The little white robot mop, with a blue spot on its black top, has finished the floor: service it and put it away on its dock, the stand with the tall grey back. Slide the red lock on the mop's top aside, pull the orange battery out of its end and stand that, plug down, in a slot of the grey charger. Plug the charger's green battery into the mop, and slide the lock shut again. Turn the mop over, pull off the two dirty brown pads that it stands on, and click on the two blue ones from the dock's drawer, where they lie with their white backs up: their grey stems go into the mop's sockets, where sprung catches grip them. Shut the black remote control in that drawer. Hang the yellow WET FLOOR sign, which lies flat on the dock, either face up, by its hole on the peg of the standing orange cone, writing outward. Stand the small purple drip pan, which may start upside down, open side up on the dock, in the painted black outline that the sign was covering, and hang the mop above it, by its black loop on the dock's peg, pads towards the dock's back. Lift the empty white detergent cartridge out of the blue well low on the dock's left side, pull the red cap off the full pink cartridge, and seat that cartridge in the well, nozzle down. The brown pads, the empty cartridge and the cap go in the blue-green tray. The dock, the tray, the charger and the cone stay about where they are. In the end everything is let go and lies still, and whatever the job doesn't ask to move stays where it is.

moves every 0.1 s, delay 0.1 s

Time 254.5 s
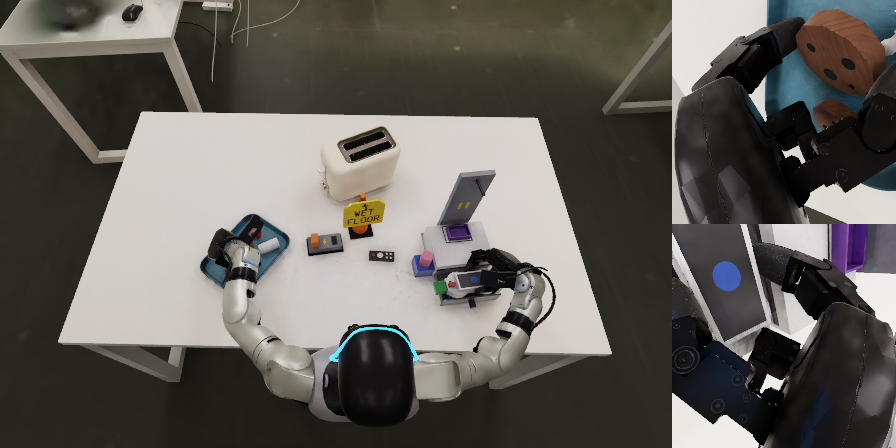C560 R589740349451585482475506597045e585717296 L432754378539588527576486436064e447711317

R499492499
R499497500
hold
hold
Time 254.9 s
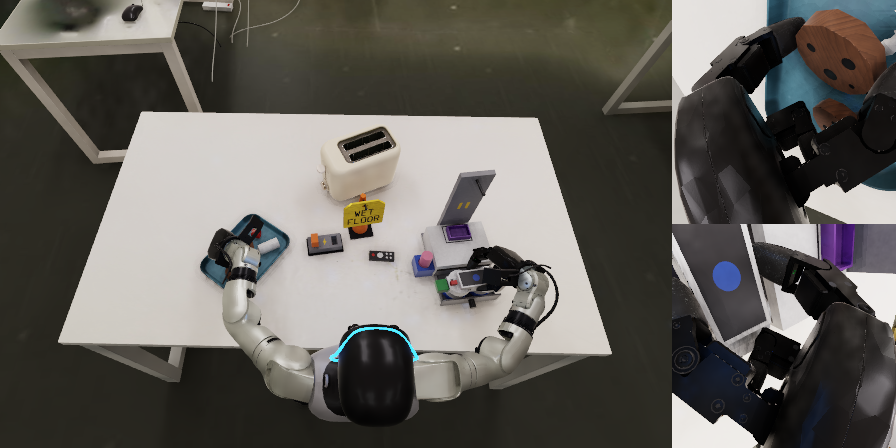C560 R589737349451585482475506597045e586716296 L432754378539588527576486436064e447711317

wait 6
R499503500
R499505501
R500507502500499500490
R500509503
R500510502499498500490
R500510502499498499490
